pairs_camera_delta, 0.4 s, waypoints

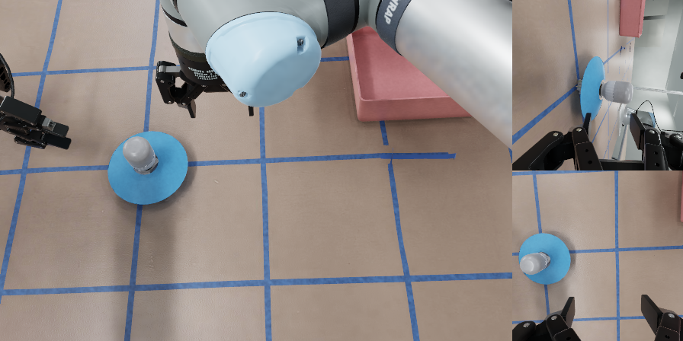R -48 -86 629, 4 39 92, 100 -2 -4, 79. L -349 -61 798, 94 30 18, 28 -35 -89, 50. Camera 798, -4 -40 -91

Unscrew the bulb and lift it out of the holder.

R: position x=-134 y=+19 z=+76 rotation rx=-0.3 ry=-0.6 rz=-0.7 grip=-6 | L: position x=+6 y=+14 z=+41 rotation rx=-1.2 ry=+11.9 rz=-3.6 grip=+1
